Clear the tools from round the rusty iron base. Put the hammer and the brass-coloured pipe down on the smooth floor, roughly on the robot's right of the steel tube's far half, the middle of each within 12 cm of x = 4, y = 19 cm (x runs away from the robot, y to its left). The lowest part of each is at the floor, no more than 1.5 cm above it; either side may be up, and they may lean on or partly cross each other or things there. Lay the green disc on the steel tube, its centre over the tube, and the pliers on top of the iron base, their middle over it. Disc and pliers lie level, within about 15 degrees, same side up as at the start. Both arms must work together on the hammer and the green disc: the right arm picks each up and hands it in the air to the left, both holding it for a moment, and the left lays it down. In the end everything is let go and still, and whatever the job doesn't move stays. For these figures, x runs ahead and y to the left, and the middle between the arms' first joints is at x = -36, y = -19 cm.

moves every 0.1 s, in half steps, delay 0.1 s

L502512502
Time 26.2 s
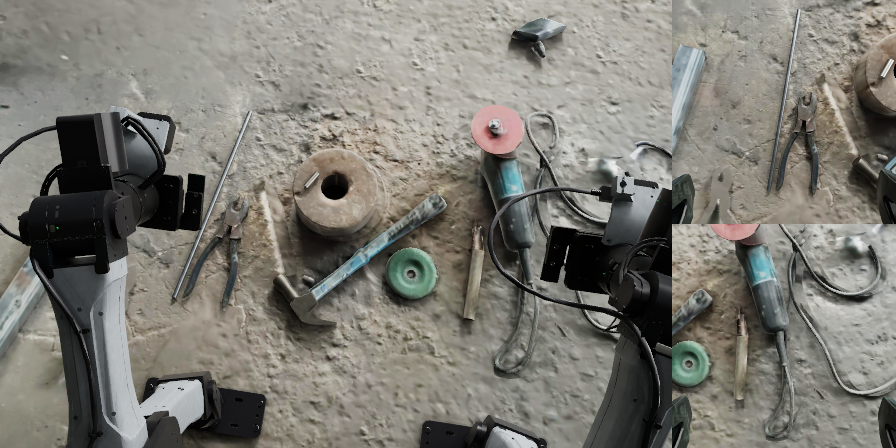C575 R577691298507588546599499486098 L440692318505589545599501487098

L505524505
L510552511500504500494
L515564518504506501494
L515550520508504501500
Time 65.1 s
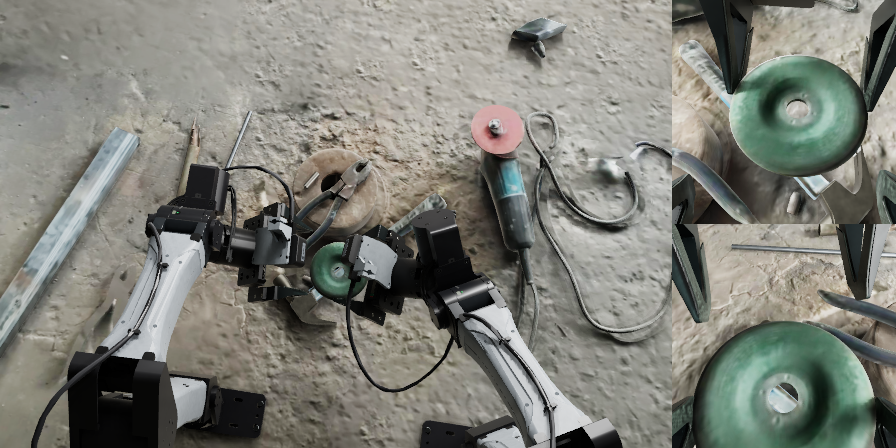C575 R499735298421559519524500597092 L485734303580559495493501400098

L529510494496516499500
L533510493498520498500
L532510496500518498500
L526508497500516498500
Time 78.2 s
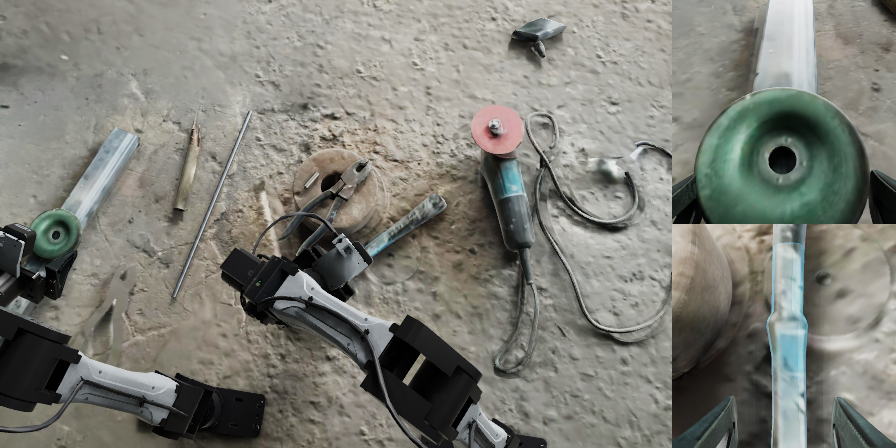C575 R499756304546579540561505421050 L375754316533557575592500460089

R503518504497500494500 L499506496
R502512502 L499506496
R502514502497500494500 L499506496
R500518502497500494500 L499506496
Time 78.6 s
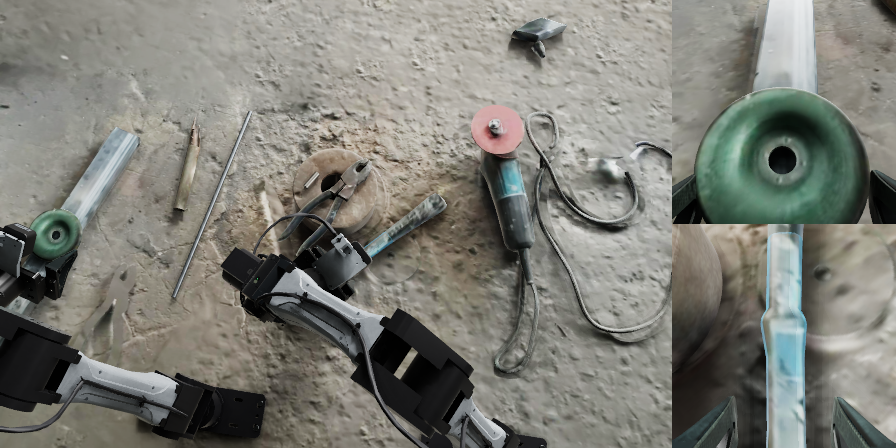C575 R499758304548579539561502421050 L375754316533557575592500460089

R500514502 L500504498
R502512502
R502512502499500496500
R502510502
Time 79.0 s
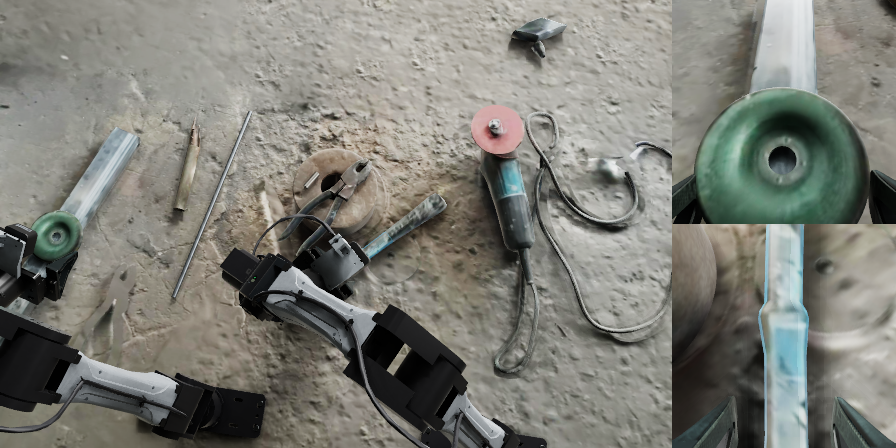C575 R499761304549578538561500421050 L375754315533558574592499460089

R502508502
R500502502500500498460
R499498504502500500460
R501498504502500500469
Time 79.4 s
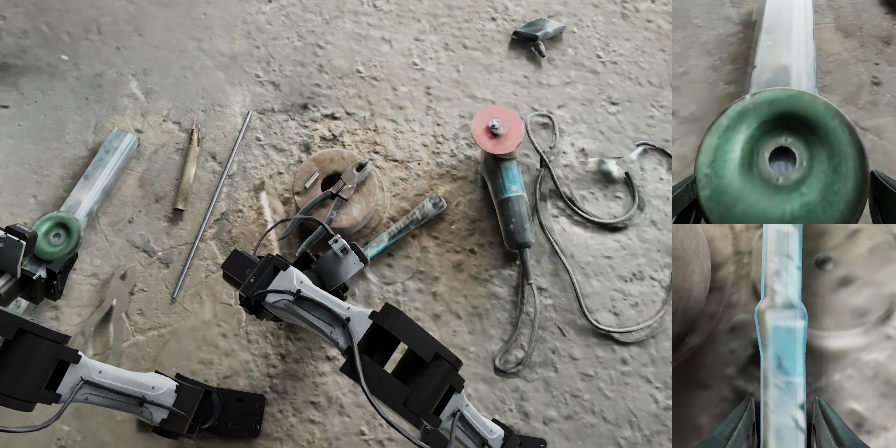C575 R500762304550578537561499421025 L375754315533559574592499460089

R500498502500500498476
R500498502500500500476
R500498502502500500476
R505484509505498495490 L498500500500500500514
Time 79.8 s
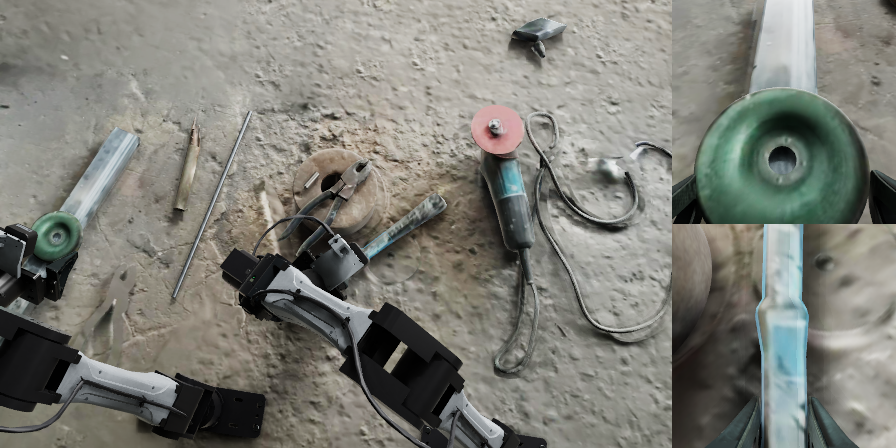C575 R500762304550578537561499421025 L375754315533559574592499460089

R508472515511496492490 L498498500500500500510
R511452519513496490490 L498498500500500500507
R513434522516494488490
R515408522516494488490 L497494494
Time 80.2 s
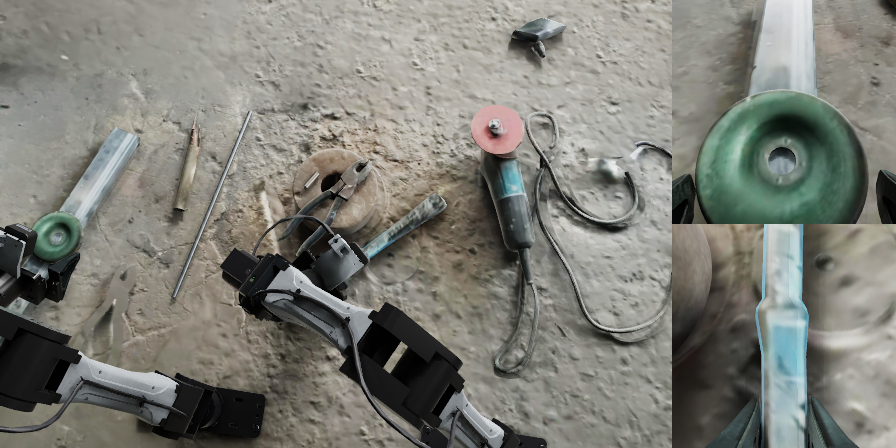C575 R499762304550578537561499421025 L375754315533559574592499460098

R517384520516494488490 L495488491
R519360520516492488490 L489474477
R521342519519488489490 L483462466
R522358517519488489490 L488468469
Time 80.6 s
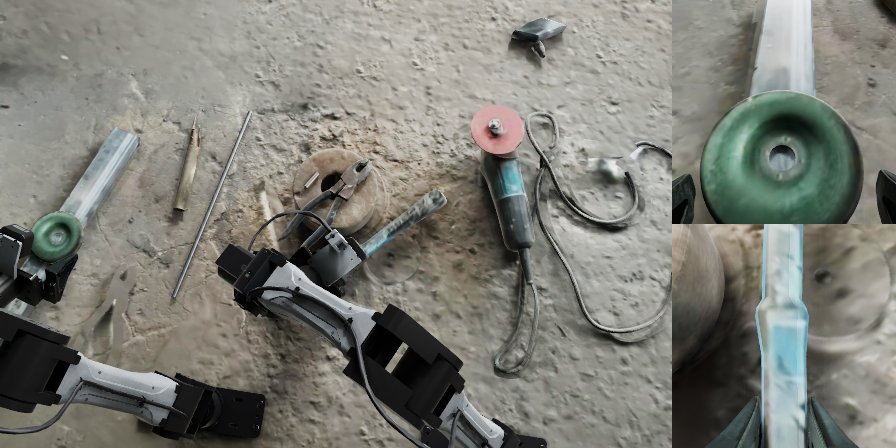C575 R499754305550578537561498421025 L374752313533558574592499461098

R522364517519480489490 L505460465
R524374517518472487490 L525448460
R522384517519462489490 L547438461
R521390517521458491490 L564430463
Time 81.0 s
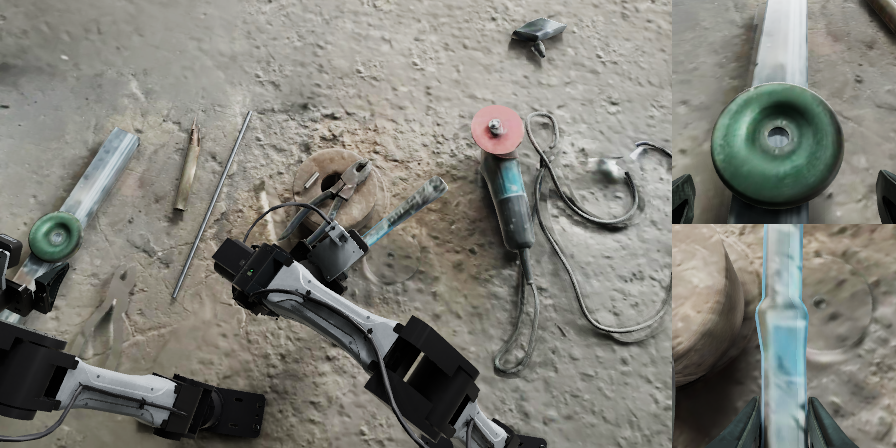C575 R499744305547578541567499426025 L374747308533558574592498461098

R521404519523460491490 L571444470
R513416524525462493490 L580458479500502500496
R508424529525462495490 L584472483
R506424529528462496490 L595474485
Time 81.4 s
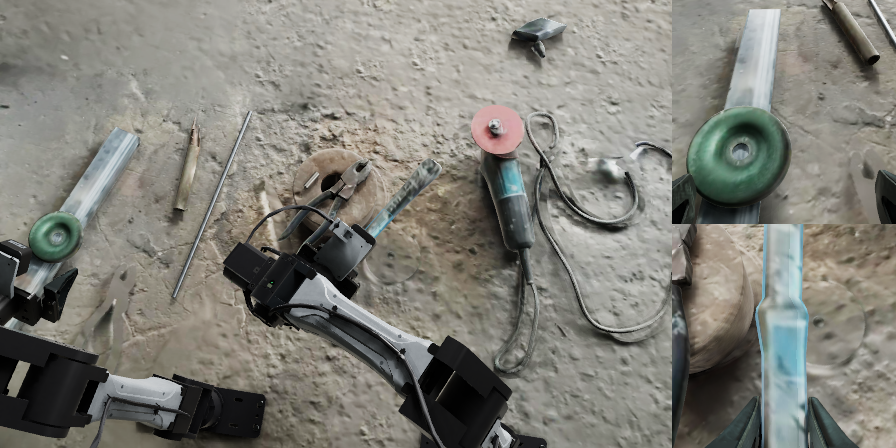C575 R501740304540578547578497438025 L385739304532558575592500461095

R502424530528470498490 L571476490
R500420530531470502490 L570474497500500500495
R500418532531470504490 L574478498500498498495
R502418530531468504490 L590480496499498496495
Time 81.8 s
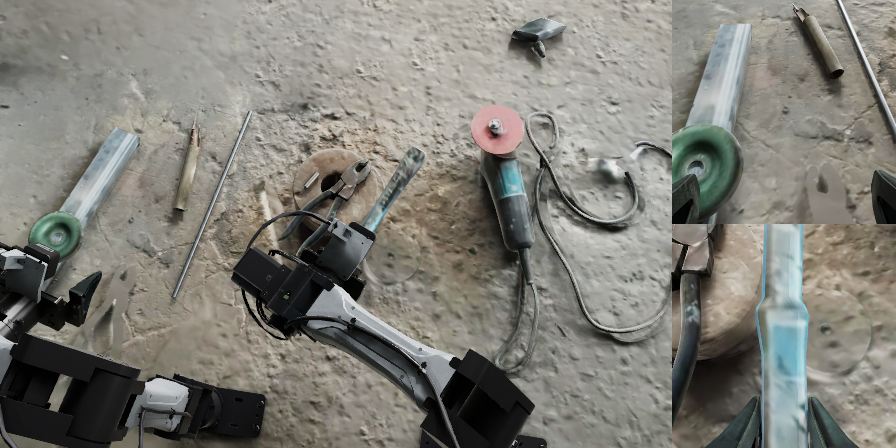C575 R501738304533578553587497451025 L397735303533558574592500460090

R498420531531474504490 L568480497
R494420533531474506490 L564480497500500500493
R494422533531472508490 L570484499500500498494
R496420531530470510490 L588484496500504498500
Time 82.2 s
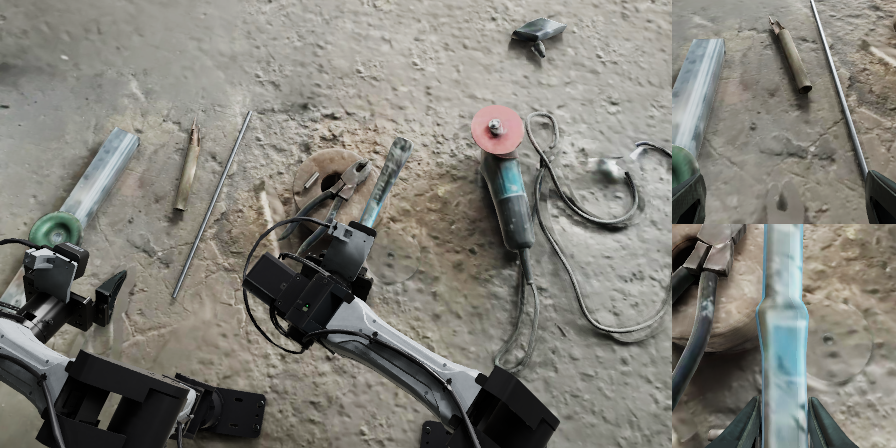C575 R502735304526578557593496463025 L408731302533559574591500459083

R494420529530476512490 L570484497
R486418530528474514490 L568484495502506498495
R480418531528470516490 L574488494501510494495
R482420529529466518490 L590488494501514494495
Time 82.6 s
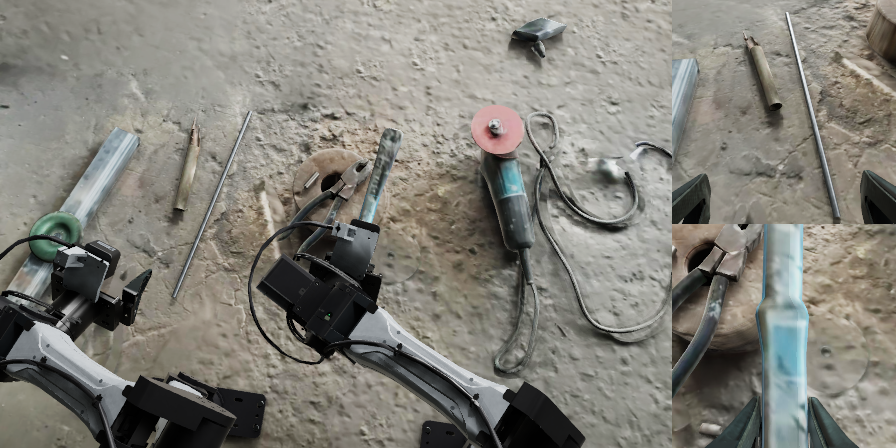C575 R504733304519577561597495475025 L419728302535559573589503455079

R482414529529462520490 L596482493503522496493
R478406529531458520490 L598480493504528497494
R472406532531462522490 L580486493503526496500
R468402533533458524490 L582488493503530496495
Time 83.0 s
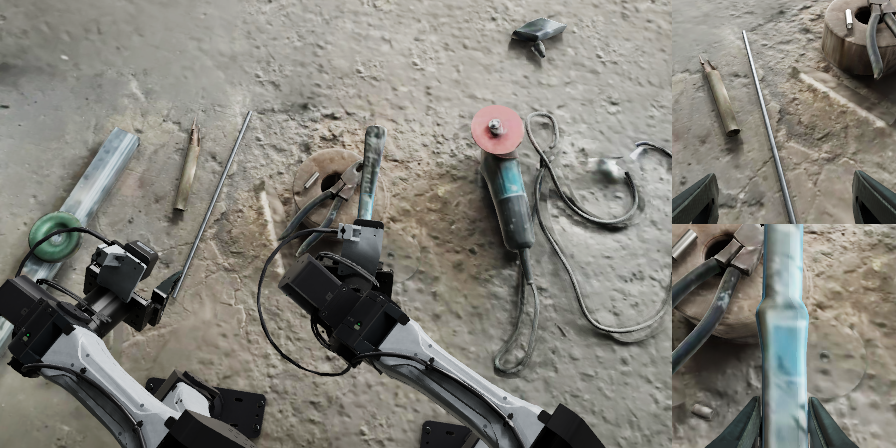C575 R506730303508578562600495493025 L434725301545558568581505442072

R466400533533454524490 L586486492506534497495
R466404533533462524490 L570488495506528497500
R464398533534458526490 L572486492508530499500
R462396533536454527490 L576484494508534499500
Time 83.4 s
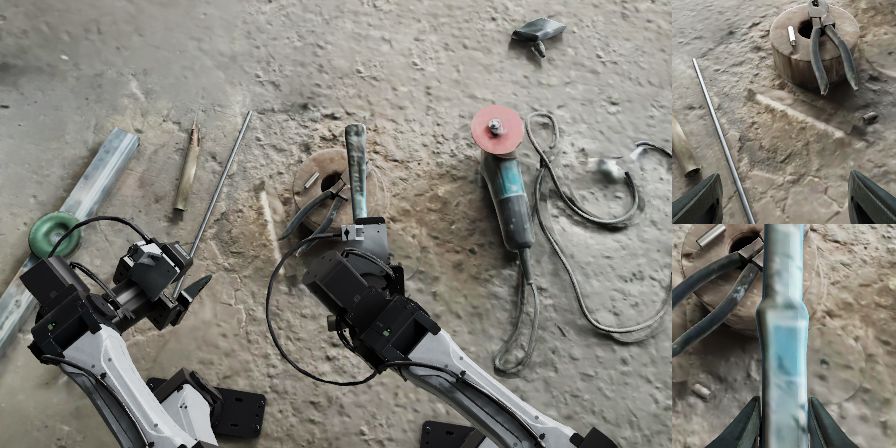C575 R507728303497579561599495511025 L445723300555558560570506429068

R462398533536460527490 L564486495508528499500
R462396529536456527490 L564482497510530501495
R458394530538452527490 L567478501510532503495
R460398530538458527490 L557480504510528503495
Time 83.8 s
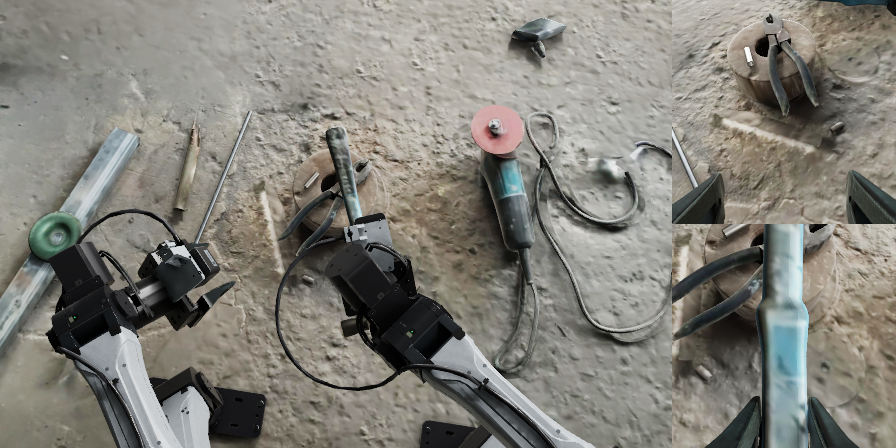C575 R508727302486581557596496529025 L457722298567558547553507416064

R461398527538454527490 L557476506513528506500
R459396526536450527490 L560474510515528510500
R459398528536456527490 L550478509515524510500
R461400523536452525490 L552476513515524510500
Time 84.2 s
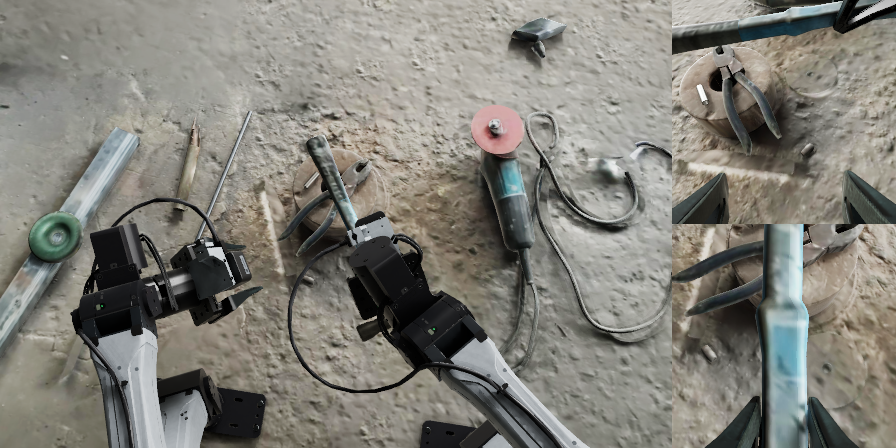C575 R509726301477582552590497544025 L469719296575558533534510406061

R464402517535446523490 L555476517518526512500
R462402519536454525490 L549478516515522510500
R466400517536450525490 L553476517517524510500
R466400515534444526490 L559480518518526512500
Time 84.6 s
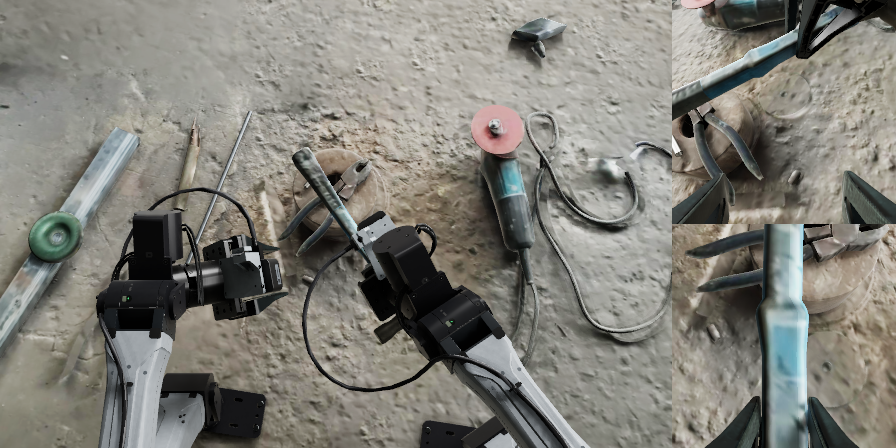C575 R511727300470584545581498558025 L477717296577560524519515403061

R462398517534452528490 L551480517517522510500
R462396515536446527490 L549478520519522509500
R460392516536440527490 L545480520517518510500
R455390522539448531490 L537478519517516508500
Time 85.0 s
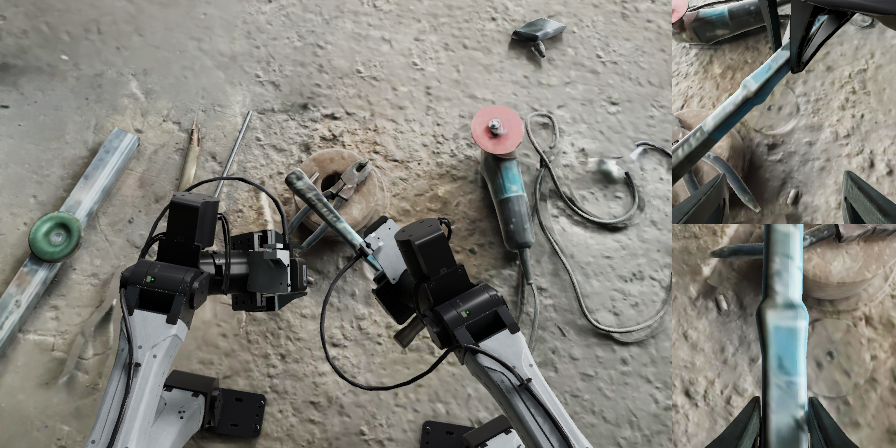C575 R514727297463586534570502572025 L487716296576563513502517402061

R459398522536444529490 L531480518517512504500
R462410515532440528490 L521486517515506504500
R467420509526432527490 L515486518514504502500
R471428506526428527490 L510486517514502500500
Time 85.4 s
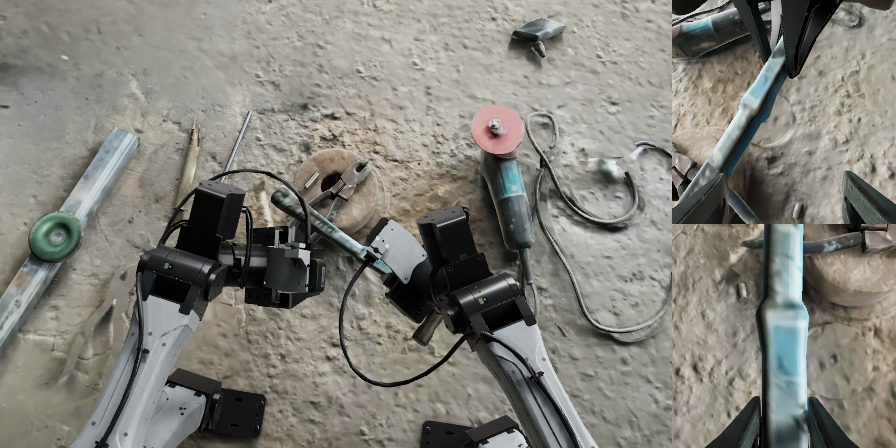C575 R517725296457587525555504583025 L491715296575565508494519402061

R466436505526430529490 L504486518514500498500
R460440503526434531490 L504486516514500498500
R458442504527440533490 L504486516514500498500
R455436508527454535490 L504486516514500498500
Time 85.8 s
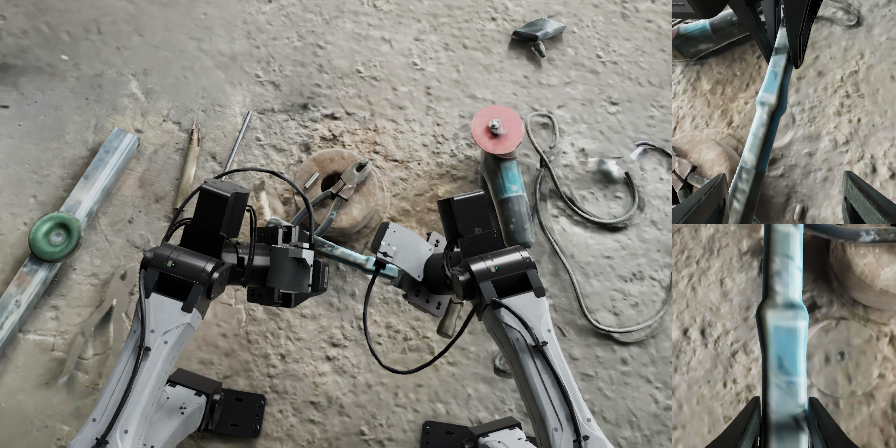C575 R519727295453588511534507594025 L491715296575566508494519402061

R453438510525460535490 L504486516514500498500
R453440512525462533490 L504486516514500498500
R455444512521460534490 L504488514512500498500
R455446512521464534490 L503490510510500499500
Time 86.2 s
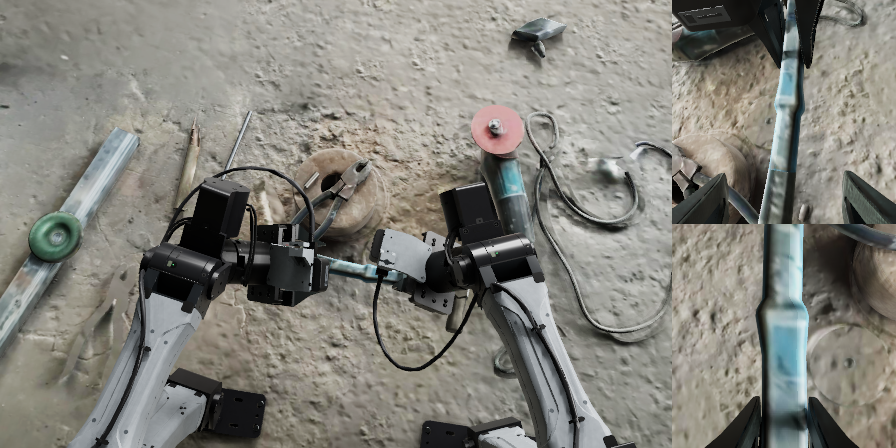C575 R519728294452587504520507598025 L491714297575565510494522403061

R457444512521468536490 L503492506506500499500
R455440510521476536490 L500494502
R453436510519480538490 L500494502
R451436513519486536490 L500496500
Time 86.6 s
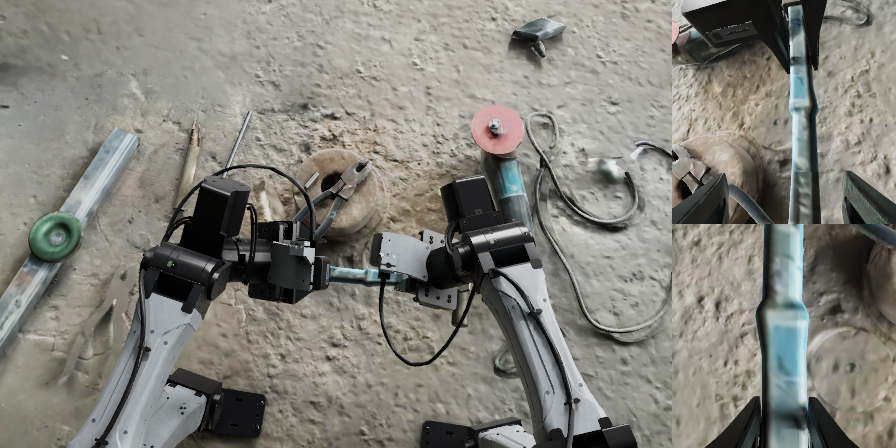C575 R520729294452588500512507599025 L492714298575565511494523403061

R451436513517488536490
R453438512517490536490
R454438514517490536490
R453438512517490536490
R454438514517490536490
R454438514517490536490
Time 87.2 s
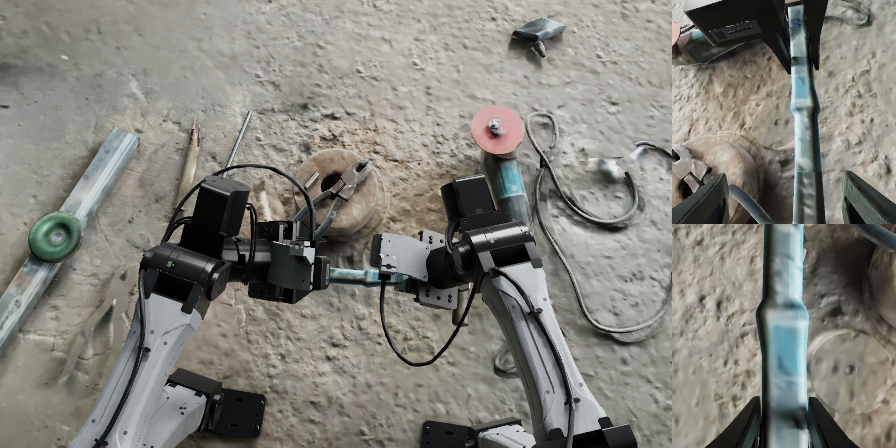C575 R520729294451587500511506599025 L491713298575565512494524403061

R453438512517490536490
R453438512517490536490
R453438512517490536490
R453438512517490536490 L504506499494498501500
R453438512517490536490 L508512501490498501500
R454438514517490536490 L518524500478498505495
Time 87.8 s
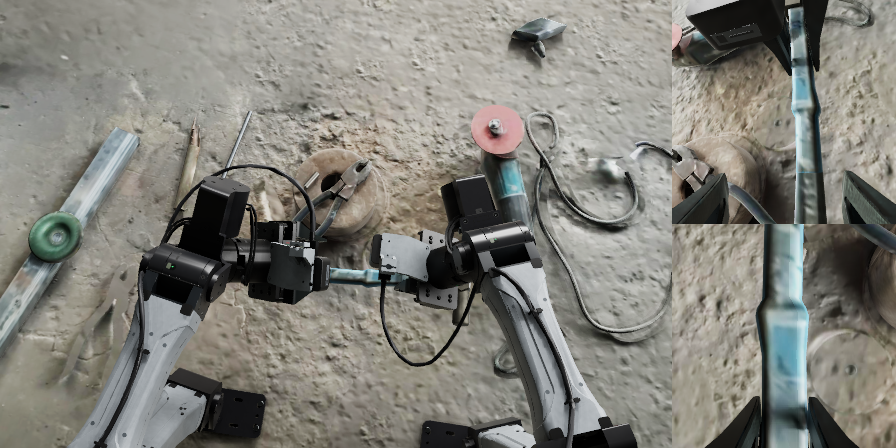C575 R519729294451587500510506599025 L492713298576564512494525403061

R455440512515492534490 L522534501469496506495
R459448508512492531490 L519532504471494506500
R464458503510494529490 L515526504475492505500
R466460503508494527490 L512520502478494503500
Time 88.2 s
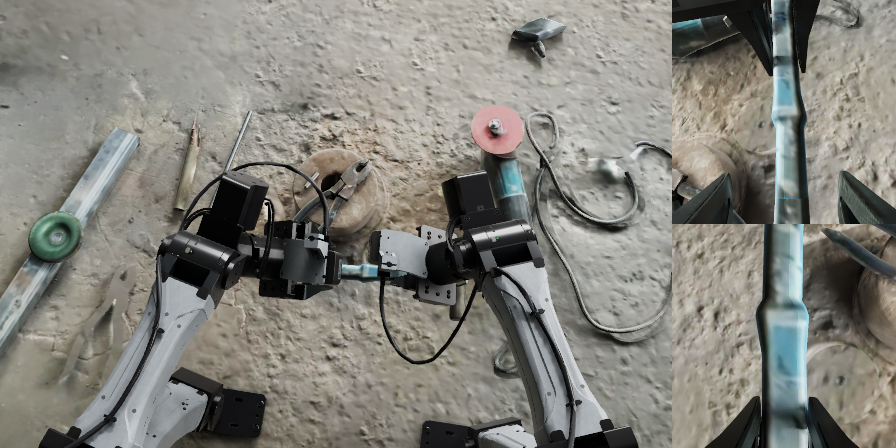C575 R518726295448585502508503600025 L495718297573568503494512401057

R466460503508494527490 L512518502478494503500
R468460502508494527490 L512520502478494503500
R468462502507496525490 L510516501482496502500
R468462502507496525490 L512514500482496502500
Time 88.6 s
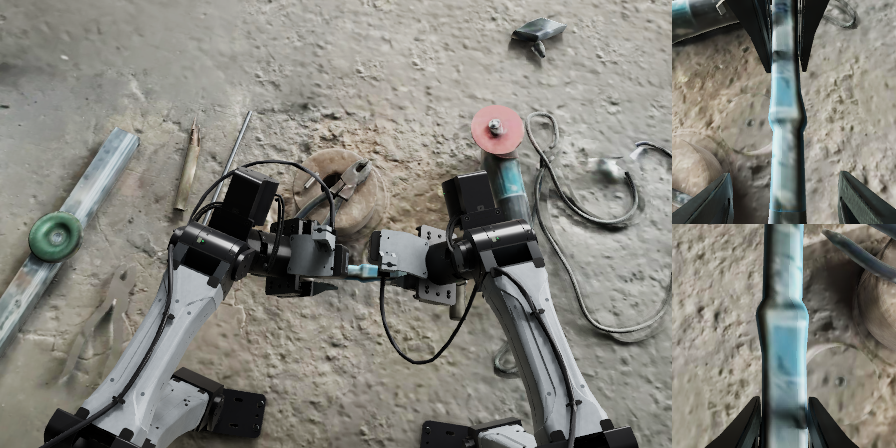C575 R518726295448585502508503600025 L497721297572569499495504400057

R466462501507496525490 L512514500482496502500
R466462501507496525490 L510512501482496502500
R466462501507496525490 L506510501486496502500
R468462502507496525490 L504504499490498499500
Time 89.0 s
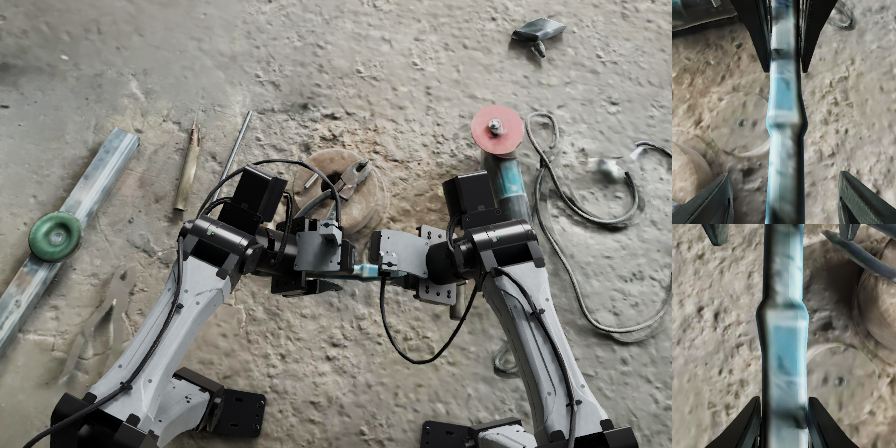C575 R518726295448585502508503600025 L498723298571570496496498400057

R468462502507496525490 L502502498492498499460
R470462500507496525490 L502502498494498499460
R470464500507496523490 L502502498494498499462
R471464498507496523490 L502502498494498499482
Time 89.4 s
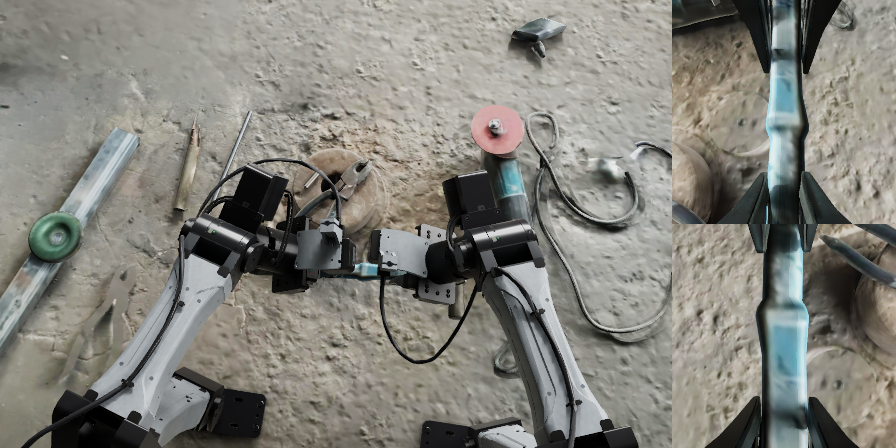C575 R517726296446584502508503600025 L498723298571570496496498400005

R471466498507496521490 L502502498494498499495
R471466498505496522490 L502502498494500499500
R471466498505496522490 L502502498494500499500
R473466498505496522490 L502502498494500499500
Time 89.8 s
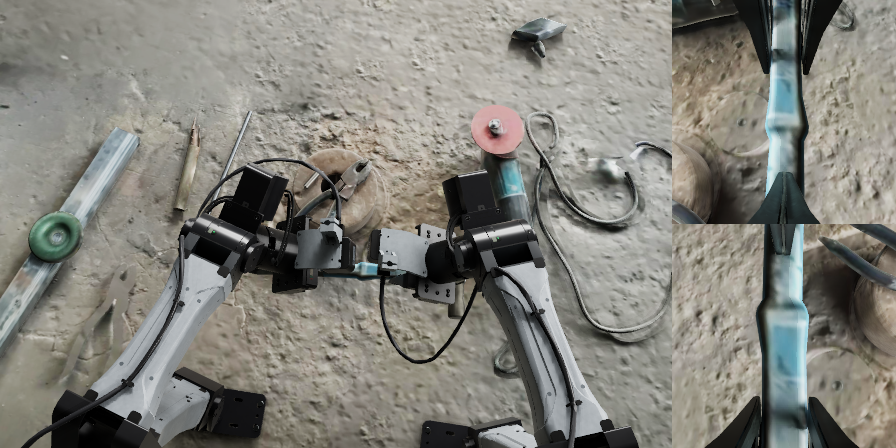C575 R517726296446584502508502600025 L498723298571570496496498400000

R473466498505496522490 L502502498494500499500
R473466498505496522490 L502502498494500499500
R471466498505496522490 L502502498494500499500
R471466498505496522490
R473466498505496522490 L501502496
R473466498505496522490 L499502496
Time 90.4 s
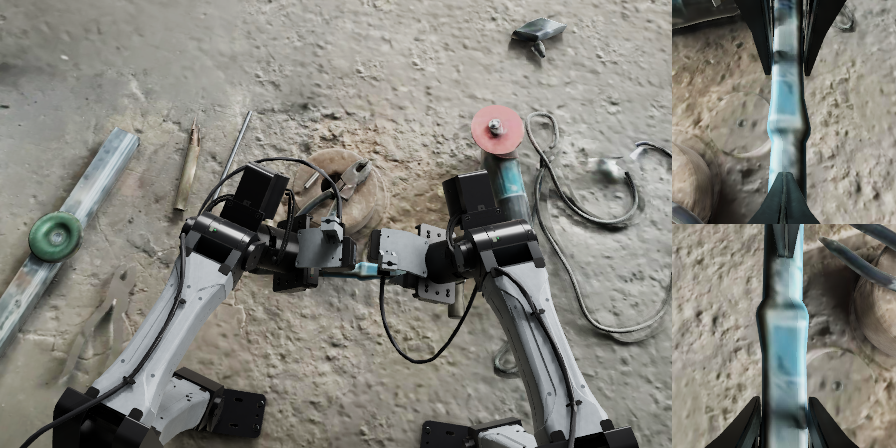C575 R517725296446584502508502600025 L499723298572570495496497400000

R473466498505496522490 L499502496
R473466498505496522490 L499502496
R473466498505496522490 L499502494
R473466498505496522490 L499502496
R473466498505496522490 L499502496
R473466498505496522490 L499502496
R473468498505496522490 L497504496
R473470498505496520490 L497506494
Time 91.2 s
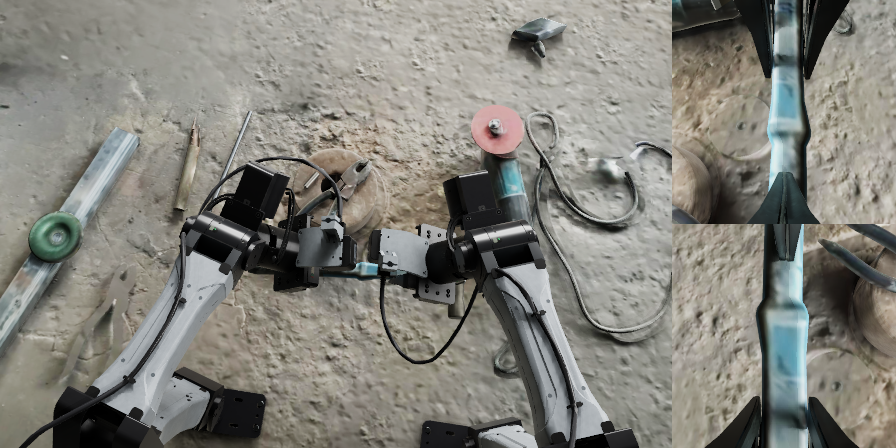C575 R517725296446584503508502600025 L499722298572569495496497400000

R473472498503496520490 L495508495
R474474500503496520490 L495510495
R476474499503496520490 L495510495
R476474499503496520490 L495510495
R474474500503496520490 L495510495
R474474500503496520490 L495510495497498504540
R473474498503496520490 L495510495497498504540
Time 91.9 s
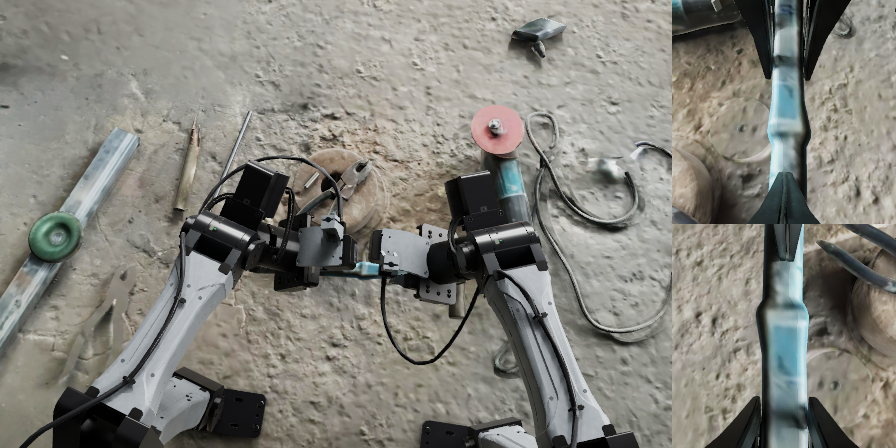C575 R517724296445584504508501600025 L499721298573568495496497400013

R476476499502496518490 L494510497497498504540
R484486500502498512490 L494510497497498504516
R490496499499498506490 L494510497499500504508
R494500499 L496510497
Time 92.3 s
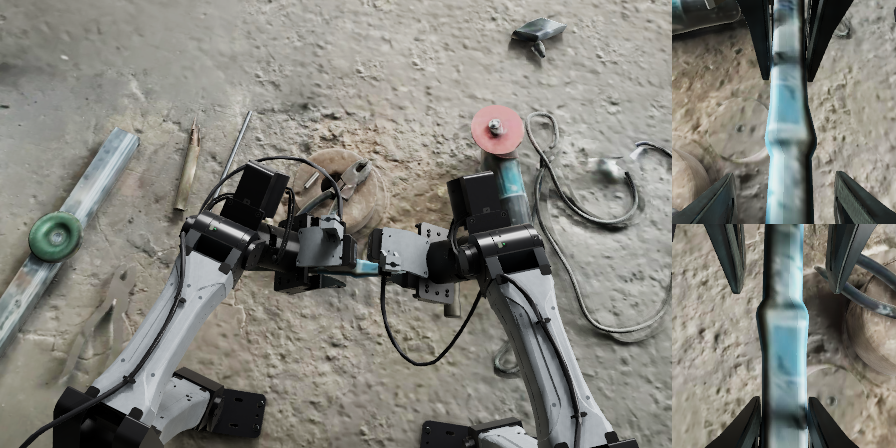C575 R515721296440580505507499600025 L499722298573568494496496400054

R494502499 L496510497
R494502499 L496510497
R494502499 L496510497
R494502499 L496510497
R494502499 L494510497
R494502499 L496508497
R496502499 L496508497
R496504501 L496508497
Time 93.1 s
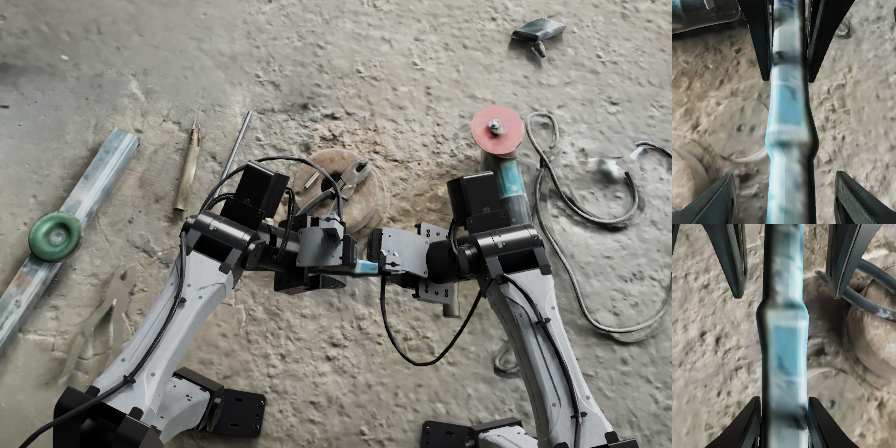C575 R515721296439579504507500600025 L499722298573569494496496400054

R498504500 L496508497
R498504500 L496508497
R498504500 L496508497
R498504500 L498506498
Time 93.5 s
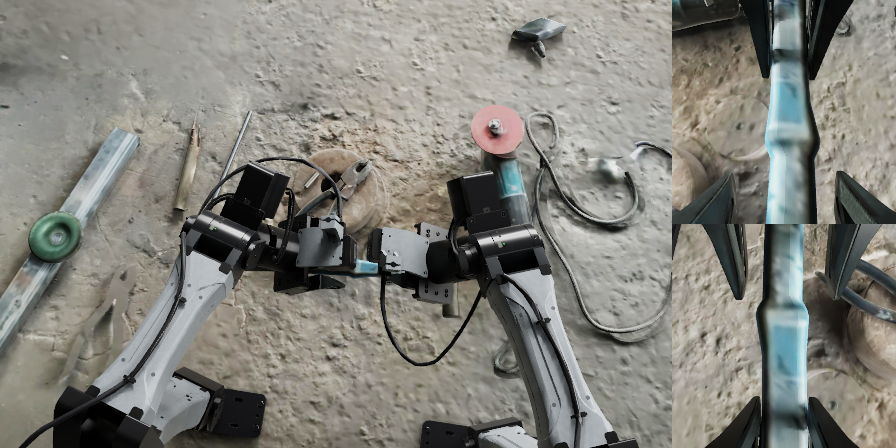C575 R515721296438579504507500600025 L499722298572569494496495400054

R498504500
R498504500
R498504500
R498504500 L500500500500500500460
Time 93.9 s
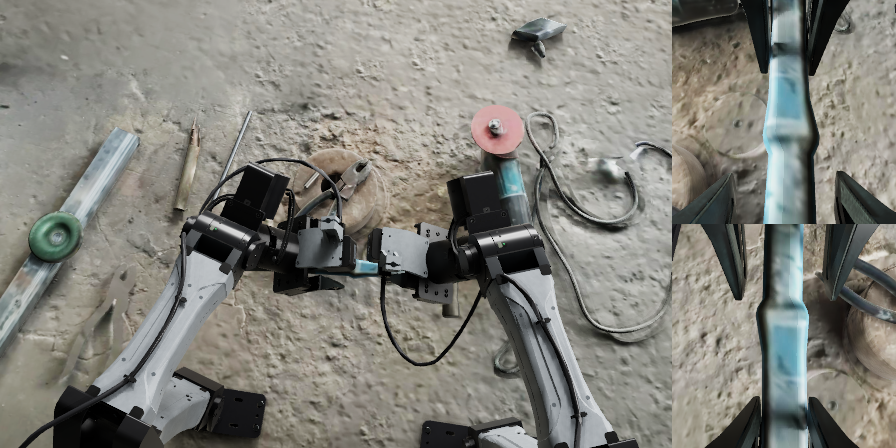C575 R514721296438579504507500600025 L499723298572570494497495400054

R498504500 L500500500500500500460
R498504500 L500500500500500500465
R500504498494504501490 L501498506498494500477
R500504498494504501490 L499498506498494500478
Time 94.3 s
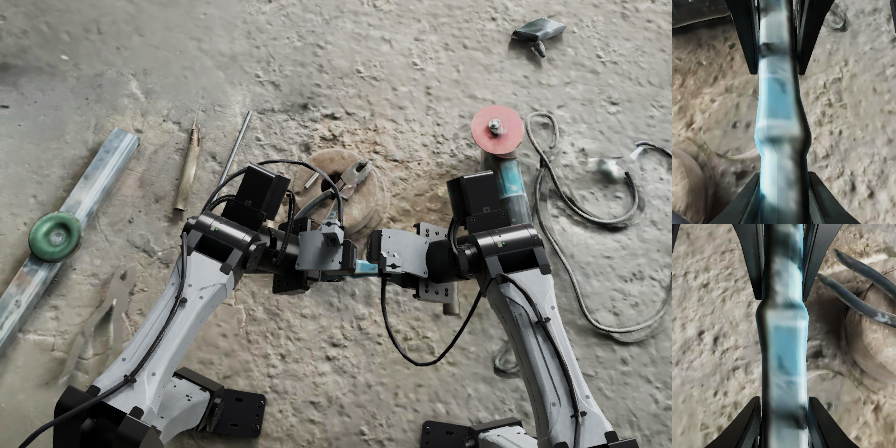C575 R514721296438579505505498600025 L499723297571570493494496400023

R500504498494504501490 L499498506498494500478
R500504498494504501490 L499498506498494500490
R500504498494504501490 L501498504
R500504498494504501490 L501498504
R500504498494504501490 L501498504
R500502498494504501532 L507484507501496494490
R500502498496504501532 L513470510504498485490
R502504498496504499527 L522454511509502479490
R515524494496502486500 L536428511516508466490
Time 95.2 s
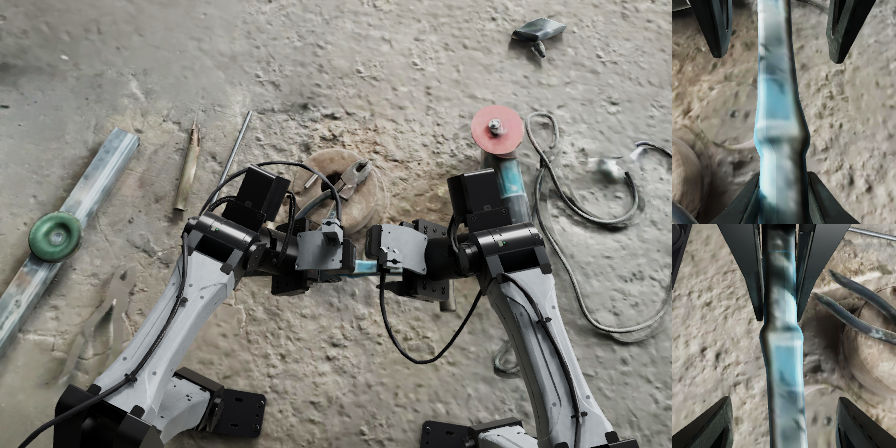C575 R511717297432573505506499600055 L497725297568573493498493400023

R525524491495500480500 L528418512518510465490
R531520492497500478500 L518416514518508465490
R537502491497500478500 L493414523518502465490
R545492486495500476500 L474412534520496467490
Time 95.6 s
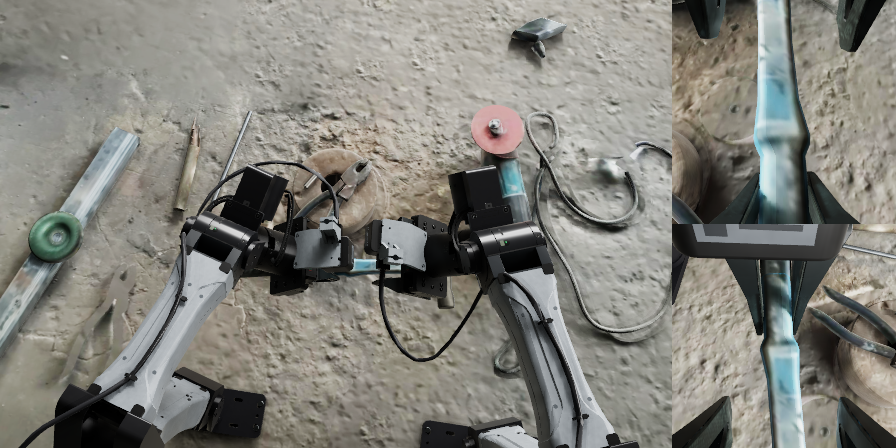C575 R510713298430571506506497600056 L495725298568573495501492400023

R543484478493500475500 L461416544522490467490
R541482472491500475500 L460420548526486468490
R536492467488500473500 L469424542526490468490
R525494458488500473500 L472430546528488468490
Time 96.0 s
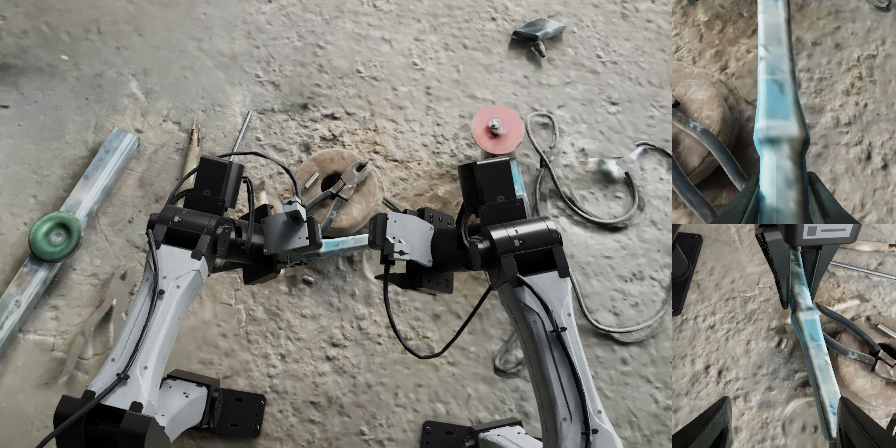C575 R511703297429570508507496600056 L483725306568573507518493402023

R516494451488500473500 L470440548526486470490
R509492448488500473500 L470446550527486472490
R503492447490502473500 L467450555528484472490
R503496449490504473500 L466454559531484474490
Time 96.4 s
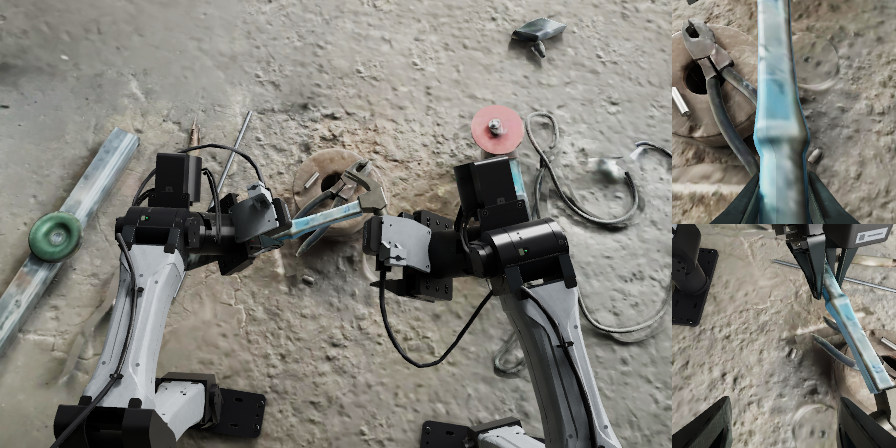C575 R507694292428570505504497600056 L472726312565573518533494406023

R506506455492506471500 L466456563531484476490
R514518468494508469500 L465456569531482478490
R521526479496510468500 L462458574532480480490
R526532486496510468500 L460460574532480480490
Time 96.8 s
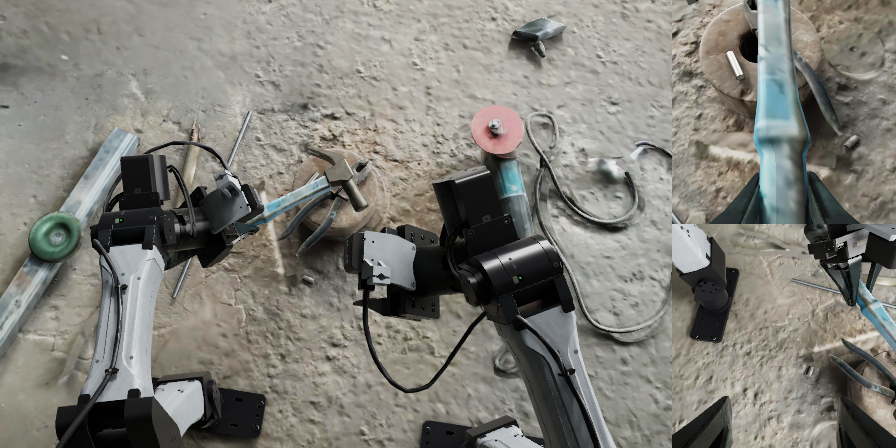C575 R502689285428569502502500600056 L462728319562573531548497412023

R531538494498510468500 L456460577532478482490
R534540499500508470500 L452460581532478486490
R537544503502508469500 L450458581533478488490
R539544503502506469500 L445458586535478489490
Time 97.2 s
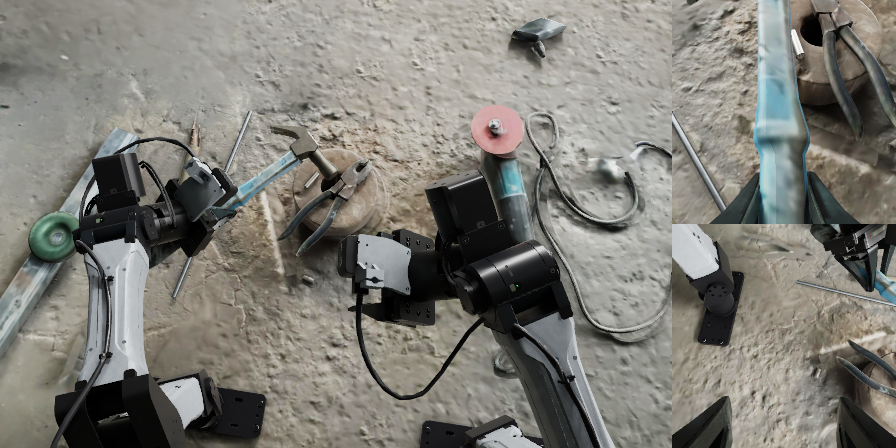C575 R501688284428569501504502600056 L452731326556571542562496422023

R539544503502506469500 L439460587535476493490
R537544503502506469500 L439460587536476495490
R537542503504506469500 L437460589536476497490
R537542503504506469500 L434458592536474499490
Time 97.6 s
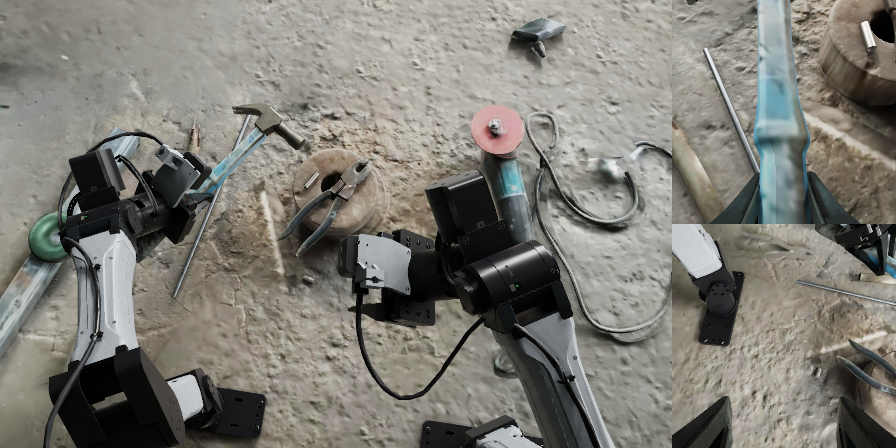C575 R501688284428570501504502600056 L442734333549571551575497434023

R537542505504506469500 L432456592538474499490
R537542505504506469500 L428454594538474501490
R537542503504506469500 L424450597541472503490
R537542503504506469500 L424448597541474505490
